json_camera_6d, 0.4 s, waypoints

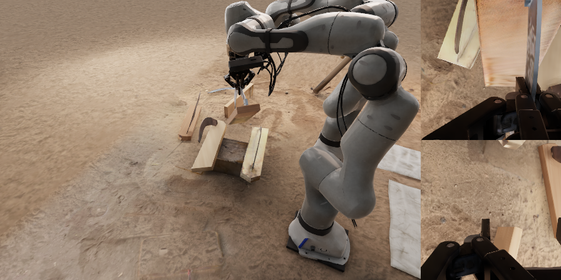R 229 -378 1362, -44 86 25, -89 -45 -1, 62. L 127 -208 1080, 11 75 65, -98 18 -4, 4. Camera 943, -1 -75 -66
{"right": {"position": [0.229, -0.378, 1.362], "rotation": [-0.102, 0.226, -0.969, -0.892, -0.453, -0.012], "gripper": 0.062}, "left": {"position": [0.127, -0.208, 1.080], "rotation": [0.152, 0.638, -0.755, -0.982, 0.182, -0.043], "gripper": 0.004}}

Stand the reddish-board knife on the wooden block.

{"right": {"position": [0.223, -0.399, 1.403], "rotation": [-0.195, 0.287, -0.938, -0.905, -0.420, 0.059], "gripper": 0.062}, "left": {"position": [0.126, -0.202, 1.082], "rotation": [0.006, 0.648, -0.761, -0.997, 0.058, 0.042], "gripper": 0.000}}
